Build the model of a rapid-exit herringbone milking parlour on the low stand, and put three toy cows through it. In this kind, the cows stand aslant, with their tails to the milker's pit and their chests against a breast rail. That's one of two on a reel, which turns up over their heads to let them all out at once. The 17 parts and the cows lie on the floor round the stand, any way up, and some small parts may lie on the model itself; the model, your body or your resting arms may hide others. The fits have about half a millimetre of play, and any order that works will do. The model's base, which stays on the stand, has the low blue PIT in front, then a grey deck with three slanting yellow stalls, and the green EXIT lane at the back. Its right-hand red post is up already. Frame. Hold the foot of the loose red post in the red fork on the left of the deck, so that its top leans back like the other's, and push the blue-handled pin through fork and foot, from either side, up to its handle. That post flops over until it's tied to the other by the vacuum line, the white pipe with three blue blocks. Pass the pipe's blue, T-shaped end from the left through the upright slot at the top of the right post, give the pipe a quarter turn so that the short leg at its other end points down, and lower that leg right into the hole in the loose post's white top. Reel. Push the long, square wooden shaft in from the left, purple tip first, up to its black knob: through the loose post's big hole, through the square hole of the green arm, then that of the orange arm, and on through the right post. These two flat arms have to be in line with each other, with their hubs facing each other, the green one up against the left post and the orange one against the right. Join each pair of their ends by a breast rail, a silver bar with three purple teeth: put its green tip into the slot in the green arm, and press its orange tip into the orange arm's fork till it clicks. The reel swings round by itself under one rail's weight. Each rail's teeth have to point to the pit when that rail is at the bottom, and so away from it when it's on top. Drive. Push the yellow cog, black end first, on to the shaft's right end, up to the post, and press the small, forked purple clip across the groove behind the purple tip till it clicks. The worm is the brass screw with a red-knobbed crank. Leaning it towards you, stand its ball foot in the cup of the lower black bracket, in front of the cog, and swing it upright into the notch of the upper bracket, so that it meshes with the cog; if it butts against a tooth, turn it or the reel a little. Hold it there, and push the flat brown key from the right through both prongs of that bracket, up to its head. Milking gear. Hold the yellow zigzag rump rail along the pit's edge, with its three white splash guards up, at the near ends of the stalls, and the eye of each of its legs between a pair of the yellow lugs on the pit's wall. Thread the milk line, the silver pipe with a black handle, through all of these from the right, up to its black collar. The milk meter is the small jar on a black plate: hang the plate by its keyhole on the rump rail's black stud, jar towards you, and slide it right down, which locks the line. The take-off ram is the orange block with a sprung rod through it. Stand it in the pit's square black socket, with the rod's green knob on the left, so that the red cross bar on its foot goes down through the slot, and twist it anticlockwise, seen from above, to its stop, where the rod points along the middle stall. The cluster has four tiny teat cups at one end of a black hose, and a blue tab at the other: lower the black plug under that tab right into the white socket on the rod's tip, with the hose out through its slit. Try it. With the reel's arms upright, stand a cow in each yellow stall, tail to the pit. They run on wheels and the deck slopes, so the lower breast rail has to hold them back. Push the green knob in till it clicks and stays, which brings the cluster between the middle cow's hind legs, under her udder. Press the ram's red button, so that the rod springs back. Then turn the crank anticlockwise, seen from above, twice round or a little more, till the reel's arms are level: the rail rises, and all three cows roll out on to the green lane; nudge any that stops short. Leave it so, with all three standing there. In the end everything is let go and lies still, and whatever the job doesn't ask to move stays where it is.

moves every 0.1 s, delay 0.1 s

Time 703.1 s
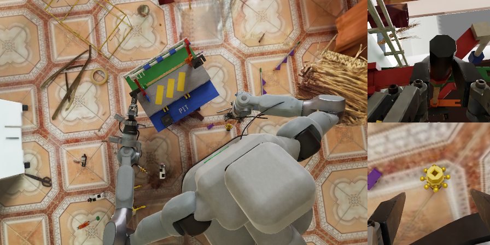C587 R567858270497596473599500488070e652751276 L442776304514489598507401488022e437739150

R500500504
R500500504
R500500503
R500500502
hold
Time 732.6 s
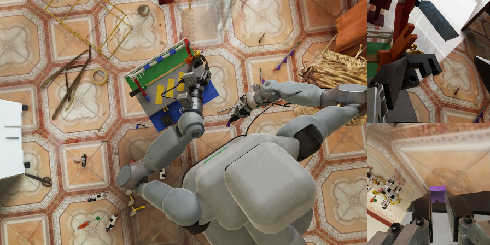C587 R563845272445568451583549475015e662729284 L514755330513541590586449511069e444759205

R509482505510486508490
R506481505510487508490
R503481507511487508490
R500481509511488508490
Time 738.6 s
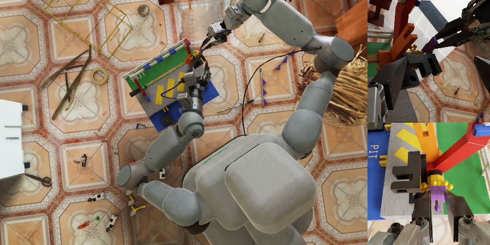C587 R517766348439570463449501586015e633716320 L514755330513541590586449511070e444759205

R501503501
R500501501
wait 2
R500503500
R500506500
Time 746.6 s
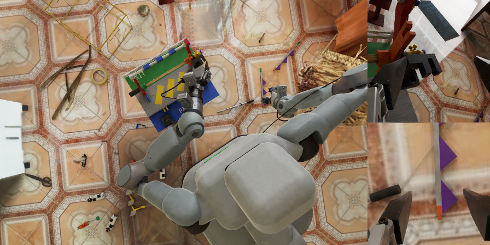C587 R620864307497597526600502503056e660709297 L514755330513541590586449511070e444759205

hold
hold
R501512504500500499486
R501522507500500499486
R500523508500500499490
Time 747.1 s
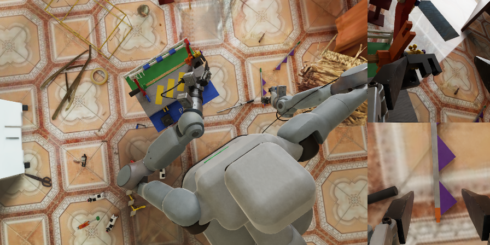C587 R621867307498597526600501503049e659711298 L514755330513541590586449511070e444759205

R502513508
R500510507
R499511506
R498511505
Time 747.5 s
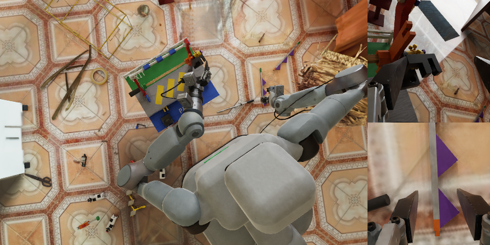C587 R621873309499597525600501503043e658717298 L514755330513541590586449511070e444759205

R499508505
R500507505
R499504504
R499504503
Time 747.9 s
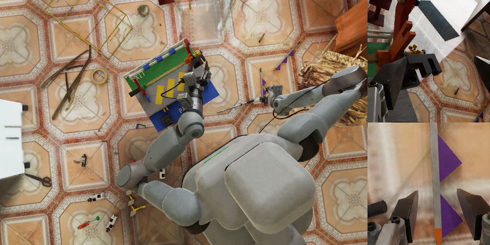C587 R621876310499597526600501503043e657720298 L514755330513541590586449511070e444759205

R498506503
R498507504
R499504503
R500501502
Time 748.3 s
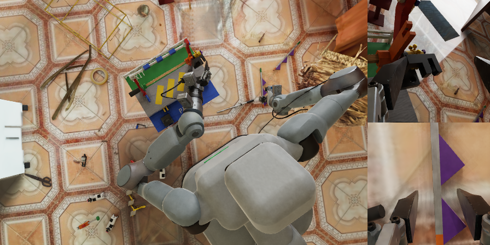C587 R621879311499597526600501503043e656722298 L514755330513541590586449511070e444759205

hold
hold
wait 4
R499500501500500500460
R499500501500500500460
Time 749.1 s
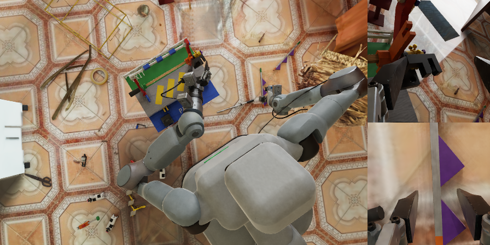C587 R621879311499597526600500503037e656722298 L514755330513541590586449511070e444759205

R498500501500500501470
R499500500500500500489
R501500500500500500493
R500500500500500500493
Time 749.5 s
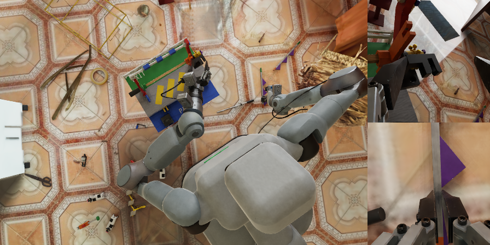C587 R621879311498597526600501503008e656722298 L514755330513541590586449511070e444759205

R500500500500500500493
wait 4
R500485500 L494500496501498504500
R500470500 L487499491502496508500
R498470502 L490500490502497507500
R488473505501498502493 L489500489503497507500
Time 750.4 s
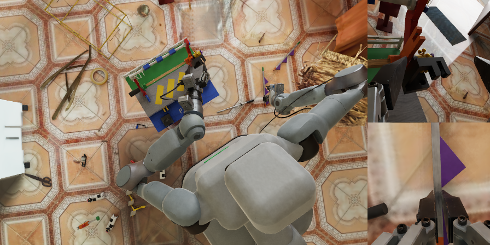C587 R622872311499597526600500503008e658716298 L511754329507540591588455513070e443758204

R482471509501497503493 L485501487503496508500
R480469513502497504493 L485502485502496508500
R487480509501498503493 L492502490501498505500
R486481508501497502493 L492501490502498505500
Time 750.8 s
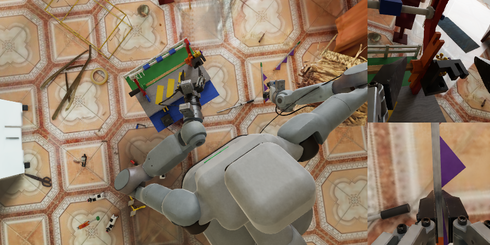C587 R616861315495596527600503507008e660707298 L505754324498536593592465516070e441758199

R482475512502496503493 L486500487503496507500e500502484
R478470516502495504493 L486503484502496507500e500502482
R485480510501497503493 L493503489501498504500
R485480510502497503493 L491503490501498504500
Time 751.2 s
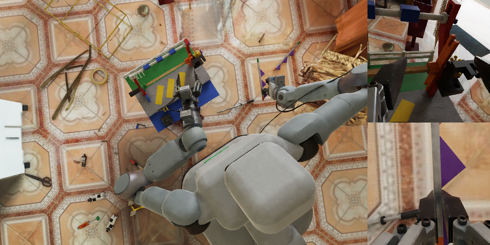C587 R611852319490595529599506512008e662700297 L500754320490532594594472519070e441758194

R482475511502495503493 L486501487502497506500
R478470516502495503493 L485503484502497506500
R484480510502497503493 L492502489501498503500
R484480510502496503493 L492503490501498504500e502502486
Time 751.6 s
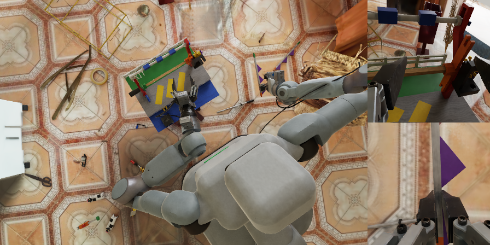C587 R604843324485594530598509518008e663694295 L494754315484528595595479522070e439756188

R482476511502495503493 L487501488502497506500e502502482
R478470517503495504493 L484504486501496507500
R485480510501496502493 L490502491501497505500
R485480511502496502493 L491503490501497504500
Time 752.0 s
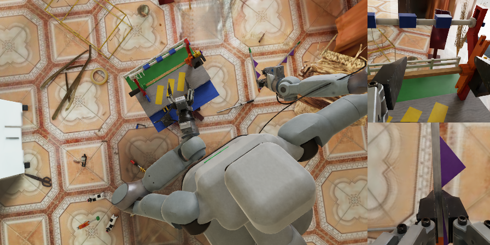C587 R598834328480593531596512524008e664689293 L489754311477523595595486526070e439756183

R481475512502494503493 L486502488501496506500
R477471516503493503493 L484503487501496507500
R484480511502496502493 L490502491500497505500e504502485
R484480510502495502493e499490500 L490503490500497504500e507505484
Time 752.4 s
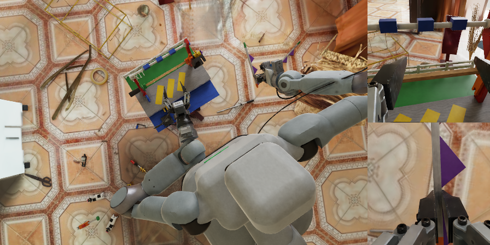C587 R592825333475592532594514532008e665685291 L483754307470519594595494531070e438754179

R481476512502493502493e499489499 L487500488502496505500
R478473514503492503493 L484502486501495507500
R485482509502495502493 L490504491500496505500
R484481510502494501493 L490504491501496504500e506503486
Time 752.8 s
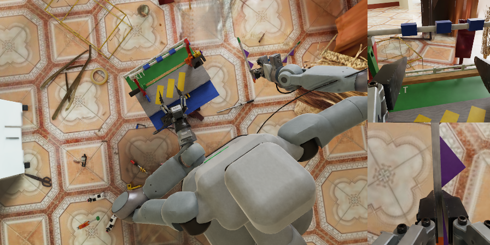C587 R585816337470590531590516541008e665682290 L478753303463514592593501537070e440755173

R479477512502491502493 L486503488501495506500e508503481
R474472516504490503493 L484505486501495507500
R484482512503493501493 L488503491501497505500
R482483510503491501493 L490504491500497504500
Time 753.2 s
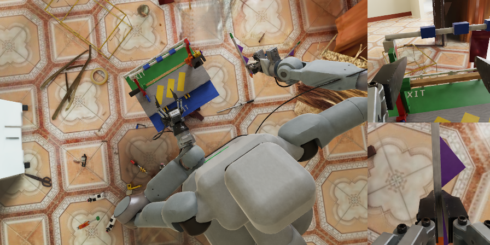C587 R578809341465589530585516550008e665681289 L473753299457508590590507542070e442755168

R477479511503487500493 L487502489501495505500e509503484
R477479513503489501493 L489504490500496504500e512505483
R478477512503490501493 L494505495
R478474509503488500493 L498501498
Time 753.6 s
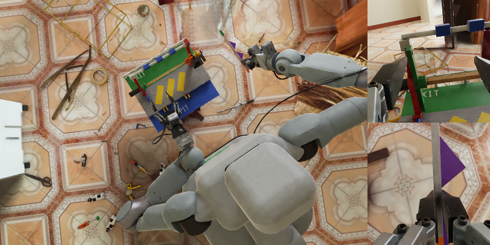C587 R569801345460588527575514565008e665683290 L469754295452505588587511547070e444756163

R476471510504488501493
R479470507503490500493 Le508505493
R481468504502490500493 Le510506492
R480465504502490500493e498499503
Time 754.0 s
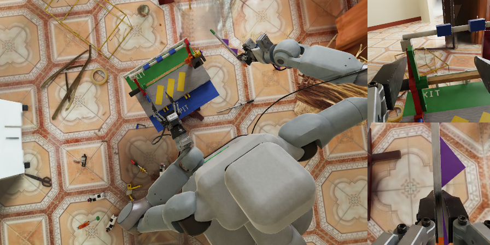C587 R561790347457587523563511577008e665685290 L468754295452505588587512547070e445756161

R487476503501494500493e498497503
R489477500501495500493
R489472497501494499493
R486466498501493500493 Le510506493
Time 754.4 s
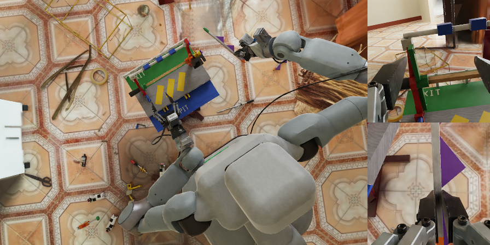C587 R556778348455587520555510583008e664683291 L468754295452505587587512548070e446757161

R491479497500495499493 Le511506493
R493478497501496499493e489468502
R492471495500495499493e486460499
R489465495501494499493
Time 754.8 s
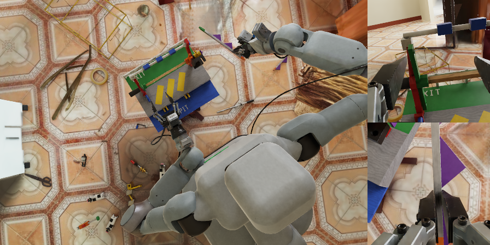C587 R553769346455587517550509586008e660672293 L468754295452505587587512547070e448758159

R493478498501496499493
R492478496500496499493e483465497
R489473493500495498493e478456495 Le508504495
R487467496502493498493 Le508505495
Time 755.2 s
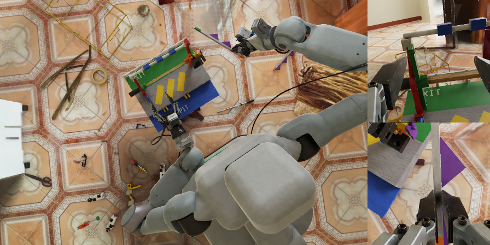C587 R549758344455588514544509589008e655658291 L468754295452505587587512547070e449758159

R491479496500495499493
R486482497501493498493e474467498
R479481492502489496493e461456499
R479481494503490496493
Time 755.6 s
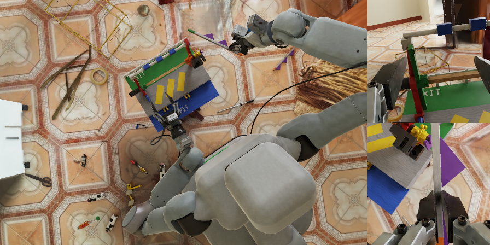C587 R543746341456589510533506594008e645644290 L468754295452505587587512547070e450759158

R476488493502488496493
R471491492503485495493e453469504
R467495492504484494493e443466503
R467499493504484494493
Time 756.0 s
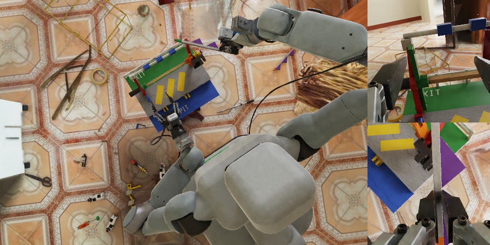C587 R532741338461592506515500599008e629632291 L468754295452505587587512547070e451759157

R467505493503483494493 Le505503497
R466507493504483495493e443483504 Le506503497
R466509493504484495493e441484500
R469511494504484494493
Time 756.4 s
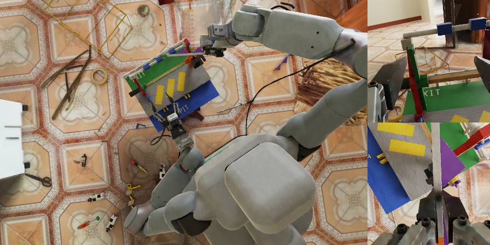C587 R519743335466594502493495600008e610625294 L468754295452505587587512547070e452760156

R468513494503484495493
R469513494503485496493
R481508497502491497493e473501503
R484507497501493498493e478502503
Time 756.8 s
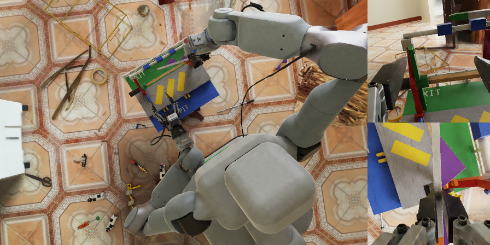C587 R507748332474597501469491594008e590624297 L468754295452505587587512547070e452760156

R483508498502492498493
R483509496502492498493
R486506497501493498493
R489505498500494498493e493508510
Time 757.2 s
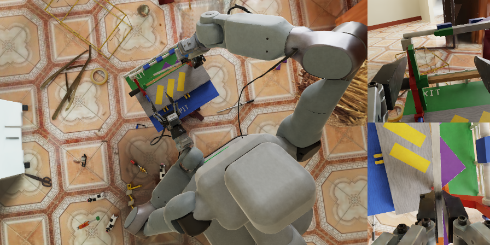C587 R500751331477597501458490590008e582625298 L468754295452505587587512547070e452760156

R491505499501496499493e498509512
R492504498500497500493
R492503498500497499493
R492503498501497499493
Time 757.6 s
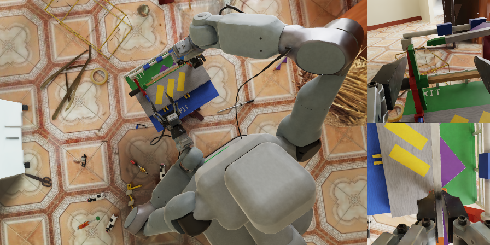C587 R497753331479598500453490588008e580628301 L468754295452505587587512547070e452760156

R493504498501496499493e497506507
R495503499500497500493e500507509
R497502499
hold
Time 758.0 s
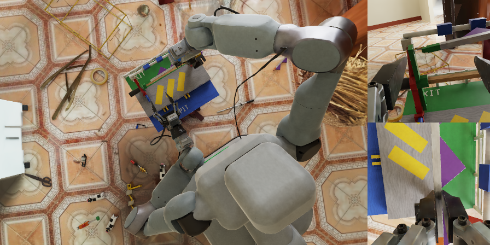C587 R495754330480598500449489586008e578629303 L468754295452505587587512547070e452760156

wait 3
R496501499
R494502499
R493503499501500501493
R496502500
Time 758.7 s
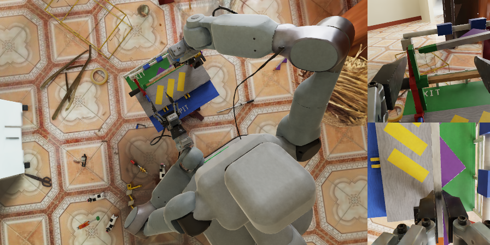C587 R493755330479598500449489585008e578630303 L468754295452505587587512547070e452760156

R500502498
R500501498e502503504
Re502503504
hold
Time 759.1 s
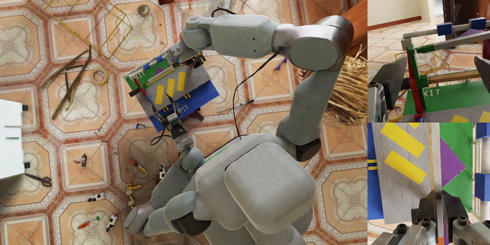C587 R492755330479598501449488585008e578631304 L468754295452505587587512547070e452760156

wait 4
R501501500
R502501500
hold
hold
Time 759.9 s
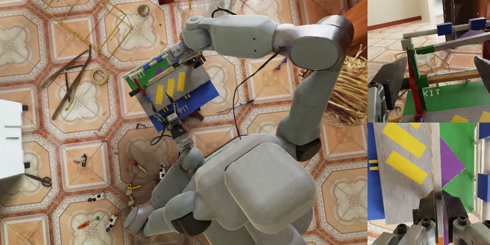C587 R493755330479598501449488585008e578631304 L468754295452505587587512547070e452760156

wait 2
R498500500
R496500499
R494500497
R493500497
R494500497
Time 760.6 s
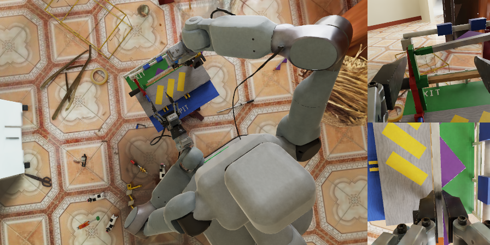C587 R492755329479598501450488586008e577631304 L468754295452505587587512547070e452760156

R494500497
R495501498499499501493
R497504499498499502493
R498505499498500503493
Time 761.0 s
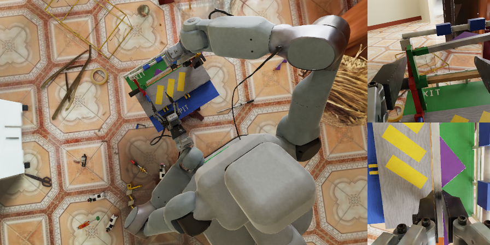C587 R490756329478598500449488585008e577632305 L468754295452505587587512547070e452760156

R499505500498500503493
R500506499498499503493
R500506500498499503493e509509510
R501507500498500503493e510509511
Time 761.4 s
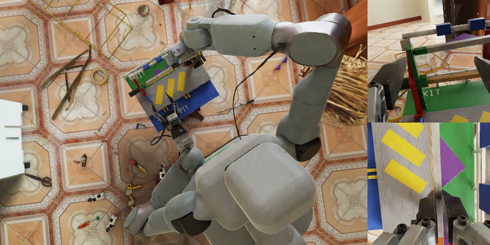C587 R490758329474597498449488585008e579634307 L468754295452505587587512547070e452760156

R500507499497500503493
R500504498
R500501499
R500501499
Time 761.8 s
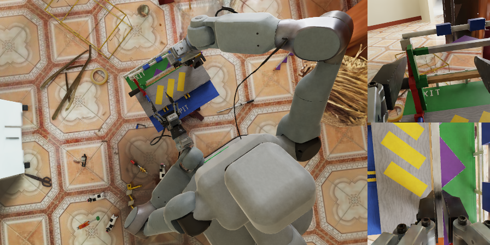C587 R490759329471596496450489586008e582636310 L468754295452505587587512547070e452760156

hold
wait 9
R502504494505500503514
R505507489511500506508
R511509480511499506505
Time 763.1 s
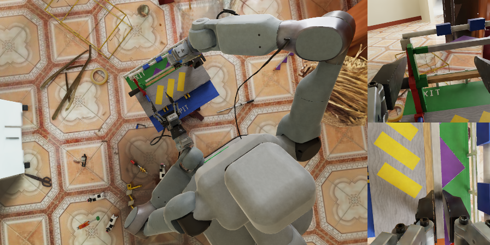C587 R490760330467594502451481585013e584636310 L468754295452505587587512547070e452760156

R510505482511499507500
R510506484512499507500
R510508485512500507500
R510511485512500507500
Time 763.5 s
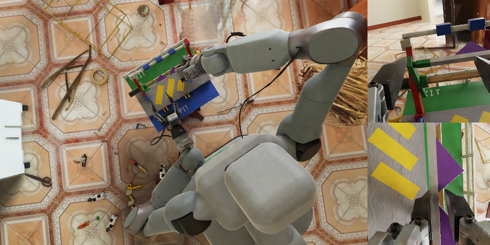C587 R493763324457588518454461579016e589634309 L468754295452505587587512547070e452760156

R509512486512500506500e492502501
R510515486511499506500e484505504
R508515488512499506500
R508517490511500506500
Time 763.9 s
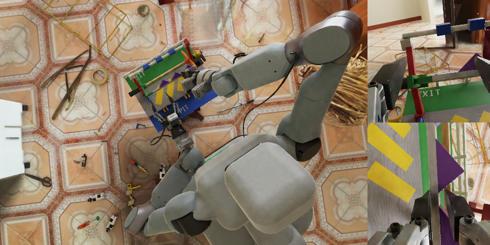C587 R495768320447578534459441570016e585637311 L468754295452505587587512547070e452760156

R507517491511499506500
R505518494512500506500
R504519495512500506500
R503519496511500506500e472550523
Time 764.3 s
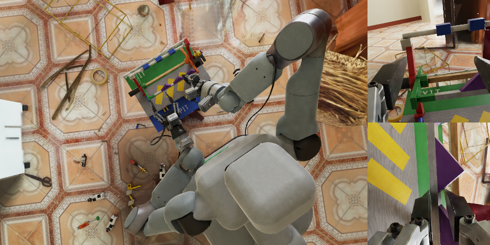C587 R496774318439564548467425558016e573648318 L468754295452505587587512547070e452760156

R503518498511500507500e477556522
R500518501509500506500
R500519504508500503500
R497516507505500502500e498532509
